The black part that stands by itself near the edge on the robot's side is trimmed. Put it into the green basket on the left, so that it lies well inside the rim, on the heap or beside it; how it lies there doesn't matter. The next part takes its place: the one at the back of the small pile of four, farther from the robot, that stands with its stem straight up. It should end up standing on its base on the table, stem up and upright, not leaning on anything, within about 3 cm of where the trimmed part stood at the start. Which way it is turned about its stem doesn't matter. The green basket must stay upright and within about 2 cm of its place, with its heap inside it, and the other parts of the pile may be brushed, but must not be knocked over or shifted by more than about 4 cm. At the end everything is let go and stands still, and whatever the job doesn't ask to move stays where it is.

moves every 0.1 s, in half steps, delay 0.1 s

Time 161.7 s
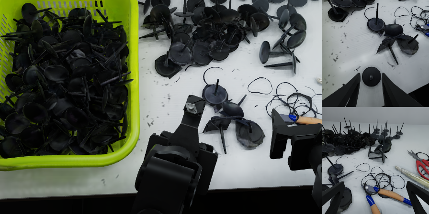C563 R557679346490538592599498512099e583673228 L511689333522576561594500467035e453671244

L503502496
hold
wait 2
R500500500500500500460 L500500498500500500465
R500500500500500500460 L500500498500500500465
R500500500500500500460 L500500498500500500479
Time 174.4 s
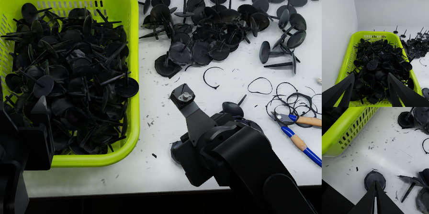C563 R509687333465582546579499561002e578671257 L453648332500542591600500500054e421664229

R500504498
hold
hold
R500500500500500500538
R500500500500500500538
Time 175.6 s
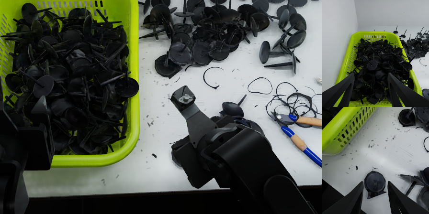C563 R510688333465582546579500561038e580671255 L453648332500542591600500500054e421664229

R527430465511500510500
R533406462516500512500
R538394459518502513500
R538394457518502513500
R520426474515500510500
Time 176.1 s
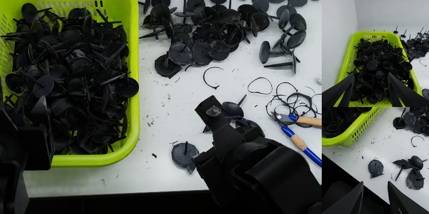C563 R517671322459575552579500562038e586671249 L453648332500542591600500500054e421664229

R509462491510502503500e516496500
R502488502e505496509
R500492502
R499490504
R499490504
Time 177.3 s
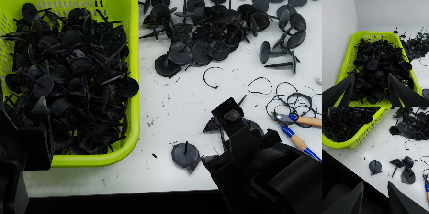C563 R519667321459573555579500561038e589670247 L453648332500542591600500500054e421664229

hold
hold
hold
hold
hold
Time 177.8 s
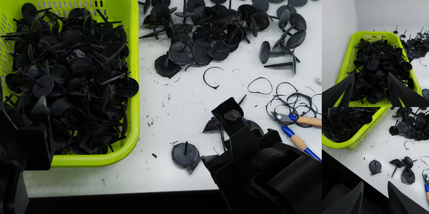C563 R519667321459573555580500561038e589670247 L453648332500542591600500500054e421664229

hold
hold
hold
hold
hold
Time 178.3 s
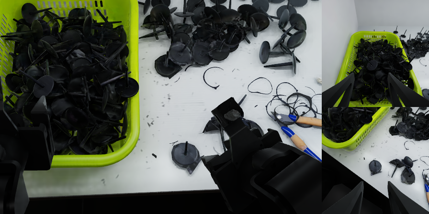C563 R519667321459573555580500561038e589670247 L453648332500542591600500500054e421664229

hold
hold
hold
hold
hold
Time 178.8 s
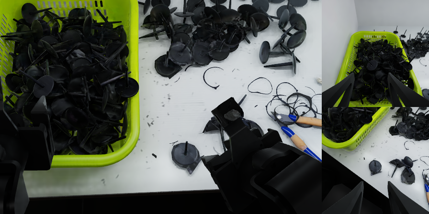C563 R519667321459573555580500561038e589670247 L453648332500542591600500500054e421664229

done
